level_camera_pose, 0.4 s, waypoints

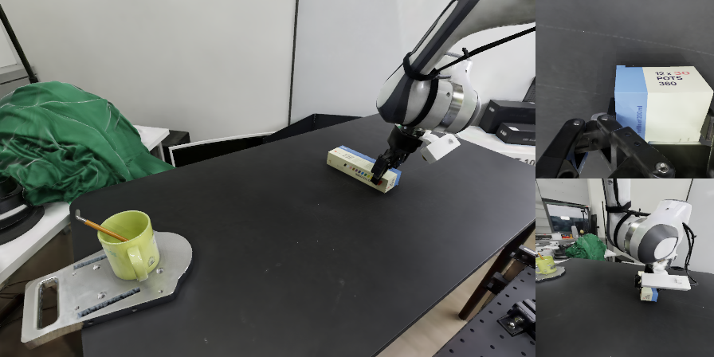R 335 443 675, -13 98 15, -77 -1 -64, 72. Camera 471, 1 56 83, 100 -2 0
R584611419487598515423499436072

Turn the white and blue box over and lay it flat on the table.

R579586420512599493444501417033
